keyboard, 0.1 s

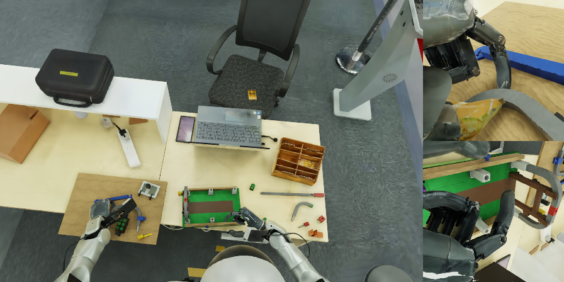R 82 1156 215, -92 30 -24, -36 -39 85, 36, tips 26 106 127, 18 148 136, 2 107 74, -19 110 78, -39 109 74. L -425 1303 322, 16 98 10, 58 -1 -81, 12, tips 56 -118 110, 55 -138 127, 28 -105 68, 7 -114 72, -12 -119 68. Camera 1320, 1 89 46, 100 -1 0

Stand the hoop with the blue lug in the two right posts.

R> z4 L> d2 r18 x12
